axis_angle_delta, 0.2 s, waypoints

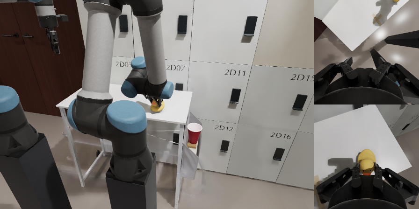R 465 -218 55, 37 -17 -91, -40 -92 1, 40. L 333 246 356, -2 0 -100, -66 -75 2, 85. Camera -460 -460 576, 85 22 -48, 24 -97 -1

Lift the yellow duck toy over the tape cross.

right position: 0.4 2.1 3.6; rotation: -0.12 0.04 -0.99 14.3; gripper: 0.1
left position: 0.0 0.0 0.0
